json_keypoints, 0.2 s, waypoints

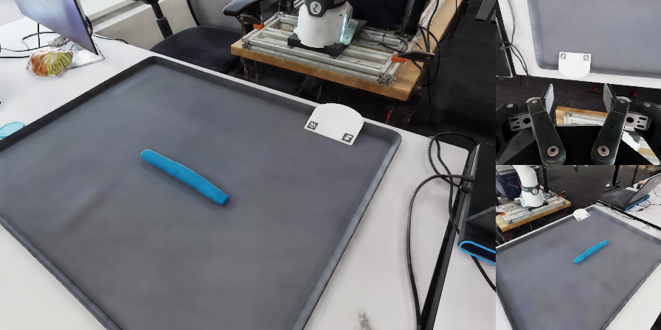R 412 112 344, -6 21 -98, 0 -98 -21, 64. Camera 892 379 474, -54 -44 -72, -57 82 -6
{"arm": {"points": [419.8, 87.5, 461.2, 412.2, 153.4, 352.8, 412.4, 71.4, 335.3]}}

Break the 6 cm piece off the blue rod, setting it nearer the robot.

{"arm": {"points": [447.0, 68.4, 434.7, 432.0, 130.7, 324.9, 446.1, 49.9, 308.9]}}
